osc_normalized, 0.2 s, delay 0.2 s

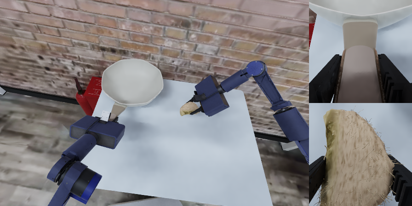R 637 -272 90, -2 55 -83, 100 3 0, 49. L 600 78 114, 72 -28 -64, -36 -93 0, 31. Base. Head -9 59. Camera 328 -12 660, 51 -14 -85, -13 -99 8

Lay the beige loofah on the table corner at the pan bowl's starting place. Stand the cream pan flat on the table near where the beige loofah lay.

[0.014, -0.006, 0.073, 0.000, 0.002, -0.023, 0.84, -0.011, 0.004, -0.002, 0.004, 0.008, 0.000, 1.00, 0.000, 0.000, 0.000, 0.000, 0.000]
